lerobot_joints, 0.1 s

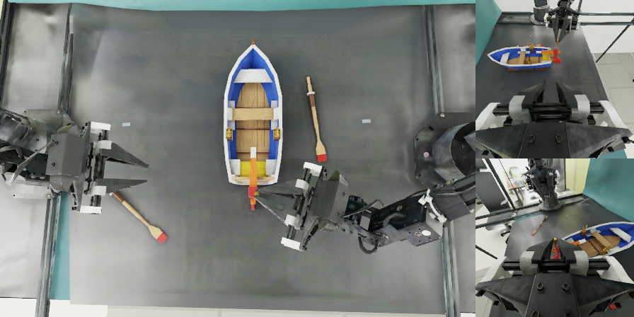R joints 33 7 44 65 -53 -31, -96 -29 142, 26 93 -27, 95 -29 -8, 7. L joints -30 -41 66 66 26 -80, -63 189 177, -3 -85 -53, -100 3 0, 22. Camera -149 -8 816, 18 3 -98, 2 -100 -3
{"right_j1.pos": 32.8, "right_j2.pos": 7.4, "right_j3.pos": 44.5, "right_j4.pos": 65.2, "right_j5.pos": -52.6, "right_j6.pos": -31.0, "right_grip.pos": 10, "left_j1.pos": -30.1, "left_j2.pos": -40.9, "left_j3.pos": 66.1, "left_j4.pos": 66.1, "left_j5.pos": 25.6, "left_j6.pos": -79.7, "left_grip.pos": 28}

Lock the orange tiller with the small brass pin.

{"right_j1.pos": 34.0, "right_j2.pos": 9.9, "right_j3.pos": 43.3, "right_j4.pos": 65.4, "right_j5.pos": -55.8, "right_j6.pos": -31.8, "right_grip.pos": 0, "left_j1.pos": -30.1, "left_j2.pos": -40.9, "left_j3.pos": 66.1, "left_j4.pos": 66.1, "left_j5.pos": 25.6, "left_j6.pos": -79.7, "left_grip.pos": 29}
